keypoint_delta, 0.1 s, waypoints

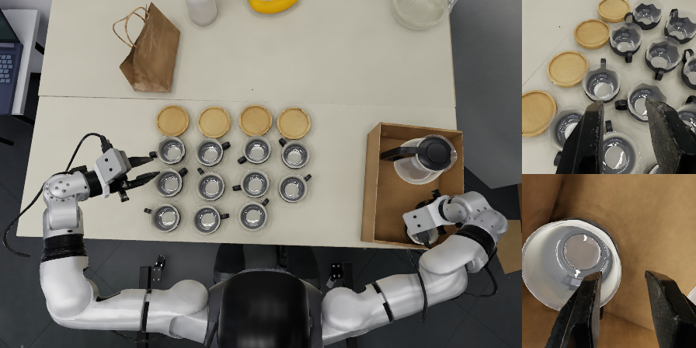R 383 826 46, -10 99 -4, -35 0 94, 26. L -243 684 139, 74 56 38, 47 -1 -88, 26. Camera 896, -1 98 18, 100 1 0

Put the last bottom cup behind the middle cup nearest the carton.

R504529496504497488503501497 L500499501503501494500501502
